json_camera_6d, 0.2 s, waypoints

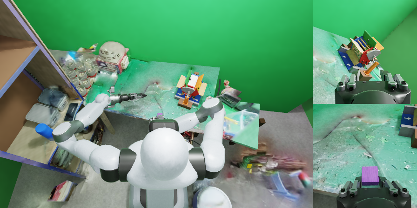R 27 98 1351, 3 -29 96, 100 6 -2, 39. L -84 -65 1259, 96 -14 25, 27 25 -93, 49. Camera 1247, 1 -48 -88
{"right": {"position": [0.027, 0.098, 1.351], "rotation": [0.053, -0.956, -0.287, 0.998, 0.061, -0.017], "gripper": 0.039}, "left": {"position": [-0.084, -0.065, 1.259], "rotation": [-0.070, -0.959, -0.275, 0.274, 0.247, -0.929], "gripper": 0.049}}

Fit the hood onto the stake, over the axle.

{"right": {"position": [0.027, 0.090, 1.336], "rotation": [0.056, -0.957, -0.286, 0.998, 0.063, -0.015], "gripper": 0.025}, "left": {"position": [-0.083, -0.065, 1.259], "rotation": [-0.070, -0.958, -0.276, 0.274, 0.248, -0.929], "gripper": 0.050}}
